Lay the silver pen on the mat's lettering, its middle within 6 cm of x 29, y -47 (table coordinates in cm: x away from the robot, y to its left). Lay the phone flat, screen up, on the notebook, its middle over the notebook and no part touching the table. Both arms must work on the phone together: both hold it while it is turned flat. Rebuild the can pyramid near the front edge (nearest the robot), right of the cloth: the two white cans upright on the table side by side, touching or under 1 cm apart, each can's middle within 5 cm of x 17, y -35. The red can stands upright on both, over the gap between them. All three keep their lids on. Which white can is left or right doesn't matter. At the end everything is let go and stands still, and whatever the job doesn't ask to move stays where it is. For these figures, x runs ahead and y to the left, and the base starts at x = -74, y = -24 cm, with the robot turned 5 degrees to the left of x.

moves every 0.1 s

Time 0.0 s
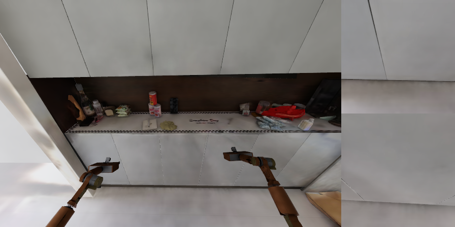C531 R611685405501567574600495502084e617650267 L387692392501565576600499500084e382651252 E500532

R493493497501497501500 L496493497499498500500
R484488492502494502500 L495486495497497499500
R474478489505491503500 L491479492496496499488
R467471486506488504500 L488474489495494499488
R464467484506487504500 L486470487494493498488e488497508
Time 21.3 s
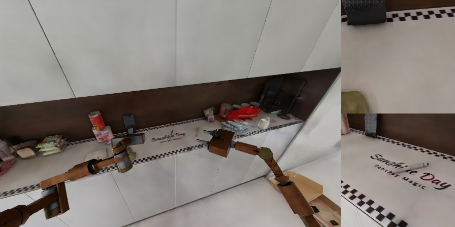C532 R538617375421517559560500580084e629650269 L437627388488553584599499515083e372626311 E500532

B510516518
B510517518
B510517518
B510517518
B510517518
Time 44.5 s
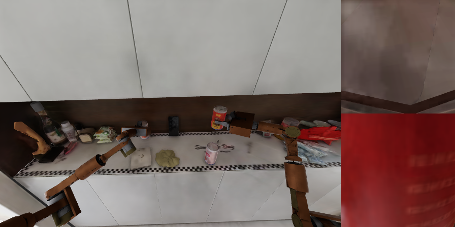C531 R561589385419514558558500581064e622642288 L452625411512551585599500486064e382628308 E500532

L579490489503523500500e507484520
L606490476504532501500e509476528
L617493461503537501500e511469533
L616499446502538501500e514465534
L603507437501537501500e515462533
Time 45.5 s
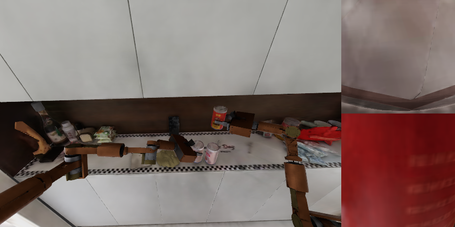C531 R561589385419514558558500581064e622642288 L536631366581551530535499406064e393599335 E500532

L504502495e502494503
hold
hold
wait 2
L503505500
L505510500499499499500
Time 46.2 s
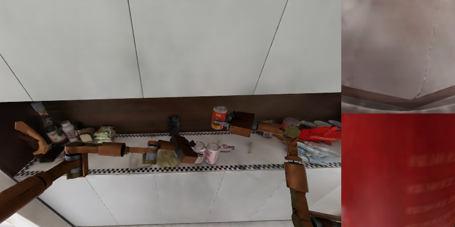C531 R561589385419514558558500581064e622642288 L537633365581551529534500406064e394598335 E500532

L506509500
L506506500
L505503500
L505502500
L503501500
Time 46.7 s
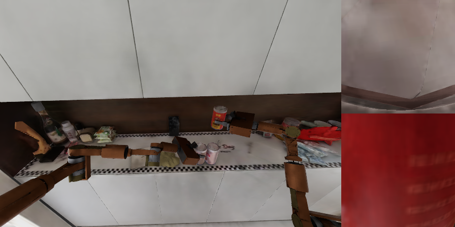C531 R561589385419514558558500581064e622642288 L540635365581550529534499406064e397600334 E500532

hold
L500501500500500500520
L500501500500500500520
L500500500500500500506
L500500500
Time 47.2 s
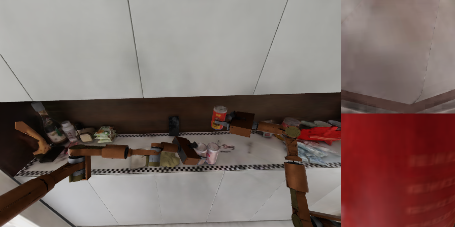C531 R561589385419514558558500581064e622642288 L540635365582550529534499406083e396600334 E500532

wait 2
L494496498
L488492496
L479486493
L472481491
L472480492501500498500
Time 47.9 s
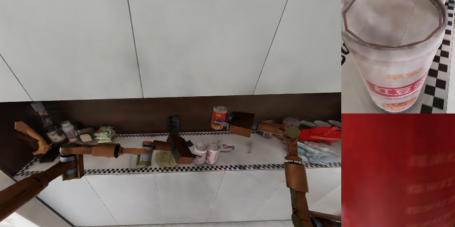C531 R561589385419514558558500581064e622642288 L531627361582549529533499406083e387600333 E500532

L474482493502500495500
L474483493504500489500
L474483492505500484500
L477486493505500483500
L480489494505499484500
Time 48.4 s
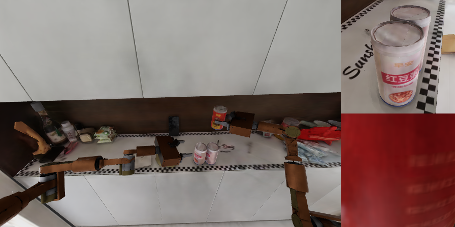C531 R561589385419514558558500581064e622642288 L518617358591525533534500406083e371613321 E500532

L488496496502499492500
L497501498
hold
hold
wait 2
R489512490500496499500e503503491
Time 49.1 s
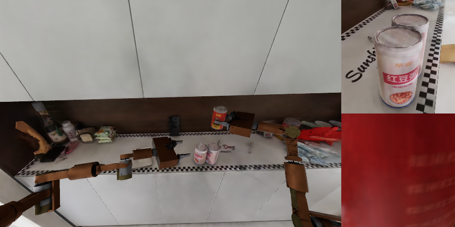C531 R561589384419514557557500582064e622643286 L517616357592520533534499406083e368618315 E500532

R467538464500486499500e508510470
R454555444499480500500e510514454
R464545452498485501500e508511461
R486519479499494501500e504504483
R498503497
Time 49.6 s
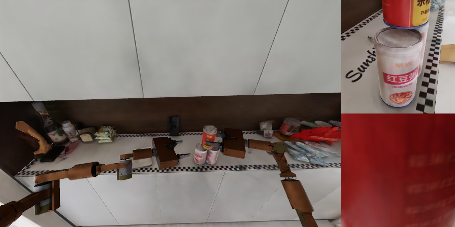C531 R546607365408514537538501593064e625647272 L517616357592520533534499406083e368618315 E500532

hold
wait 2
R503504500
R505509501
R503510501
R500508500
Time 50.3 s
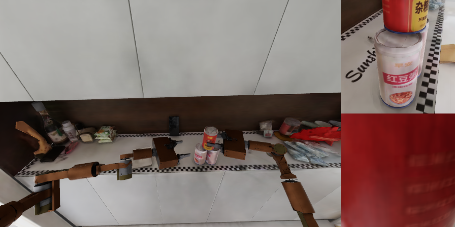C531 R547610366408514537538500593064e626647271 L517616357592520533534499406083e368618315 E500532

R500504500
hold
R500501500500500499520
R500501500500500499520
R500501500500500500506
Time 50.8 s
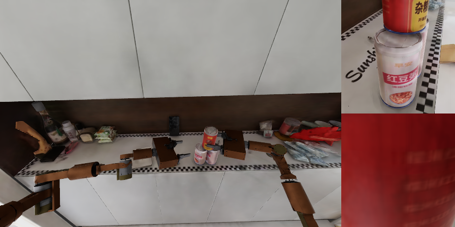C531 R547610366408514538538500593084e626647270 L517616357592520533534499406083e368618315 E500532

hold
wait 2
R507496497
R514491494
R525483489
R534478485
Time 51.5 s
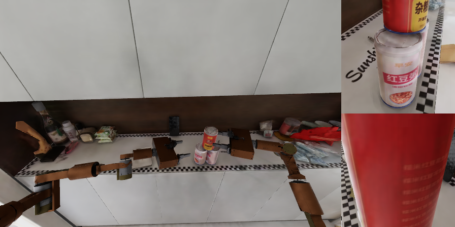C531 R555604363408513538538500592084e631646271 L517616357592520533534499406083e368618315 E500532

R514475475500494499500
R491472465500488498500
R483470461500485498495
R482470460500485499495
R483470462500486499491
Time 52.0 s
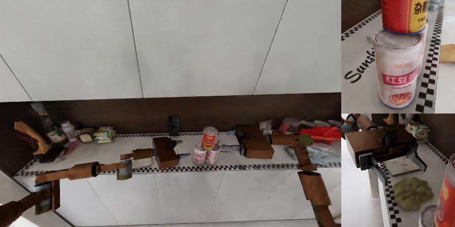C531 R551589343402516516516500599077e637642279 L517616357592520533534499406083e368618315 E500532

R483470463500486499491
R487478473500489499491
R491485481501492499491
R496492491501497500491
R499498498500499500491
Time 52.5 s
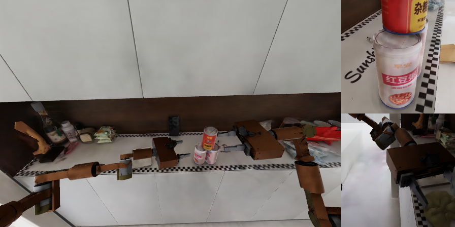C531 R546580332401517501501499600060e637638289 L517616357592520533534499406083e368618315 E500532

R500500500499500500491
R500500500500500500491
R500500500500500500491
R500500500500500500491
R500500500500500500491
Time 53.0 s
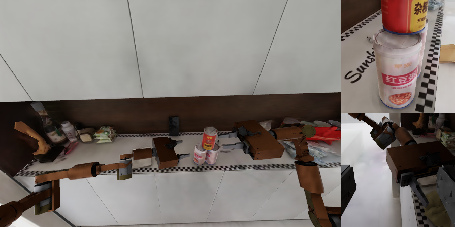C531 R546580332401517501501500600043e637638289 L517616357592520533534499406083e368618315 E500532

R500500500500500500491
R500500500500500500492
R500501500500500500495
hold
hold
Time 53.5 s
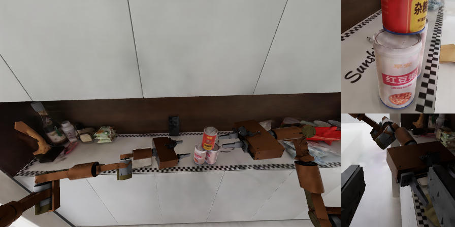C531 R546580332401517501501500600034e637638289 L517616357592520533534499406083e369618315 E500532

hold
L501504505500499500500e502501500
L503512518499494503500e510503501
L505522535497488506500e521505503
L506529549496482507500e531507503
L503533560496477508500e539507503
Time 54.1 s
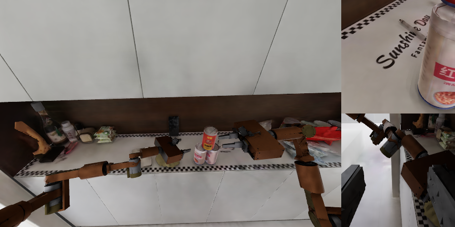C531 R546580332401517501501500600034e637638289 L518627375580530551554498416083e379621316 E500532

L499531565497473507500e546507502
L494526564498469505500e550505501
L489519559500467504500e554504499
L484508550503467502500e553502497
L482500538505468499500e551500495
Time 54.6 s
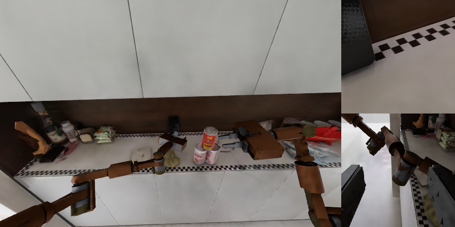C531 R546580332401517501501500600034e637638289 L510638406535535587593502462083e405623316 E500532

L482492527507471498500e547498493
L483488517508475498500e541497493
L488485507509480497500e535497492
L491487502507486497500e525497494
L495492500504492498500e515498496
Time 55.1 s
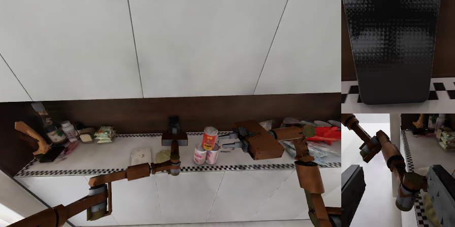C531 R546580332401517501501500600034e637638289 L503632413500522598600500500083e423622313 E500532

L500496499502497499500e507499498
hold
hold
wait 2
L502503507e500491509
L501506522e500473526
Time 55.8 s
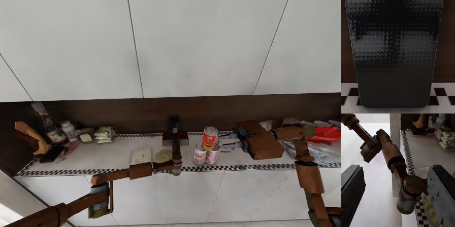C531 R546580332401517501501500600034e637638289 L503633415498521598600499502083e425619314 E500532

L497502527500499501500e500469528
L496497516e501484514
L499497504
hold
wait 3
L501502507
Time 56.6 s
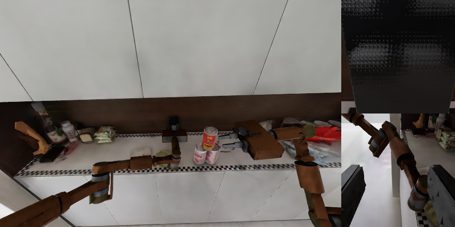C531 R546580332401517501501500600034e637638289 L502633422497520598600500504083e425612321 E500532

L503503513
L502502514
L501502513
L500501507
Le500495504
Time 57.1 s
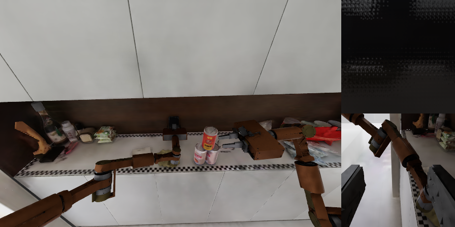C531 R546580332401517501501500600034e637638289 L502635427497521598600500503083e428610322 E500532

L500500500501500500495e499495504
L500499501501500500495
L499500501500500500490
L500500500500500500490
L501500500500500500490
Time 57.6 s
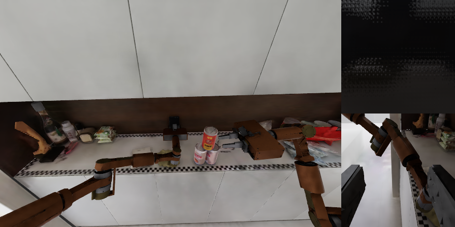C531 R546580332401517501501500600034e637638289 L503634427497520598600500503075e428609323 E500532

L500500500500500500495
L500501500500500500495
L500497497500500500495
L500492494500500500505
L495483480
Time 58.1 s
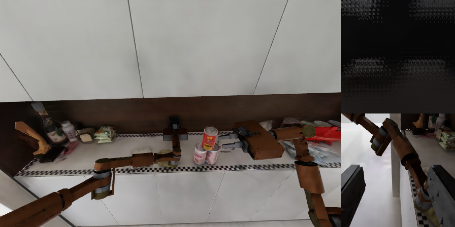C531 R546580332401517501501500600034e637638289 L503632424497520598600500503075e426609323 E500532

L490475466
L489474463
L490473462e481498507
L489473462e484496507
L489472463
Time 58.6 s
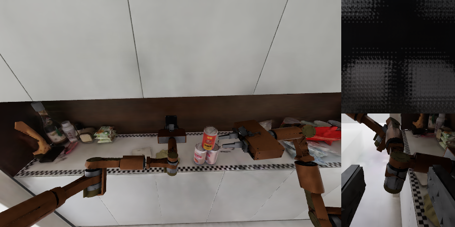C531 R546580332401517501501500600034e637638289 L497617403497520598600500503075e416610325 E500532

L493485479
L498497497
hold
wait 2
B499504496
B496509492
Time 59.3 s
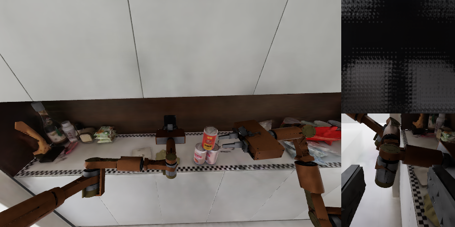C531 R546580332401517501501500600034e637638289 L496615400497520598600500503075e414611325 E500532

B494513489
B492515488
B490516487
B490516486
B490516486
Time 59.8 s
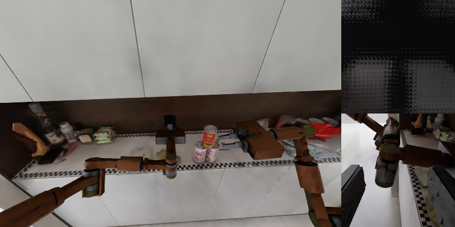C532 R544581334401517501501500600034e635639291 L494615403497520598600500503075e412611328 E500532

B490516486
B490516486
B490516486
B490516486
B490516486
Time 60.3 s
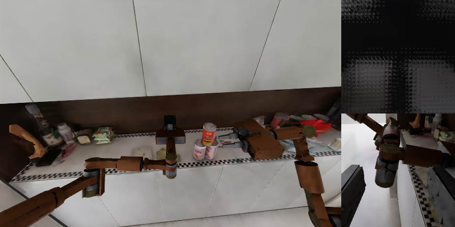C531 R547583331401517502502500600034e638640288 L498617400498520598600500502075e416613326 E500532

B490516486
B490516486
B490516486
B490516486
B490516486
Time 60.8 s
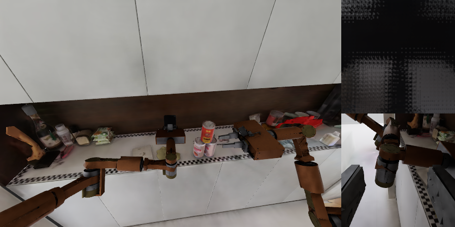C531 R545578328402517503503500600034e635636284 L496613397498520598600500502075e413609323 E500532

B490516486
B490516486
B490515486
B490515486
B490515486
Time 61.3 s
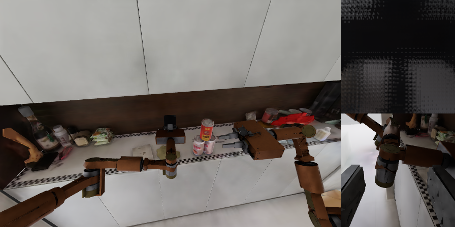C531 R549579332402517502502500600034e639637288 L499613401498520598600500502075e417609327 E500532

B490516486
B490516486
B490516486
B492512490
B494507494
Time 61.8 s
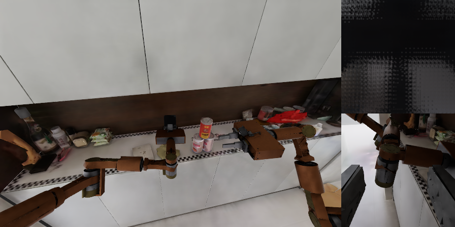C531 R546580332401517502502500600034e637637289 L497614400498520598600500502075e415610326 E500532

hold
hold
hold
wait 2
L499503499499502500500e494503499
L497510497498508500500e477509497
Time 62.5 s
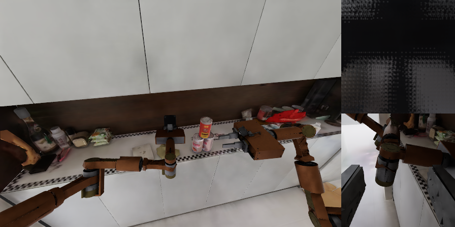C531 R546580332401517502502500600034e637637289 L497615400501521598600500499075e411611326 E500532

L493516493497515500500e457516494
L488516486497520500500e441520488
L484512477498522500500e432520482
L481506469500523500500e430516478
L482498464502521499500e435511477
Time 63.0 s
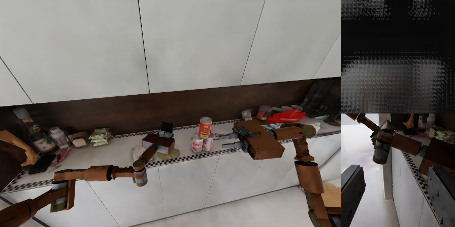C531 R546580332401517502502500600034e637637289 L491619388539523589592499460075e382619318 E500532

L485494467503516499500e449506479
L489496479502509500500e469503486
L495499492500503500500e488501494
L498501499
hold
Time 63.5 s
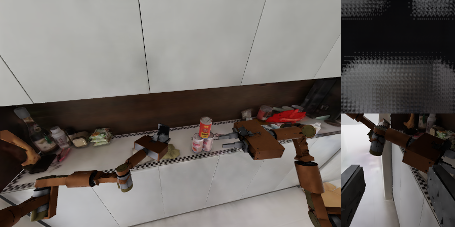C531 R546580332401517502502500600034e637638288 L487618381549521584586499450075e369621313 E500532

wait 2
R497500503499501501500e499501500
R490502511498503503500e495503497
R481506522496505506500e491506494
R473512531494507508500e487509491
R467519538492510508500e483511488
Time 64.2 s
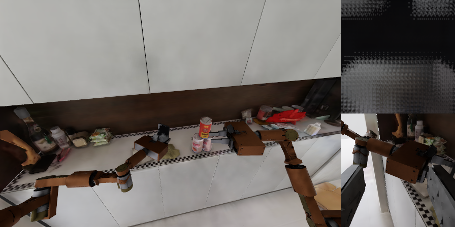C531 R537583343401508510511507599034e633641285 L487618381549521584586499450075e369621313 E500532

R462527541492512508500e480512486
R459536542493513507500e479512483
R459544539493514505500e478512482
R459550533494514503500e478511481
R459553526496514501500e478510481
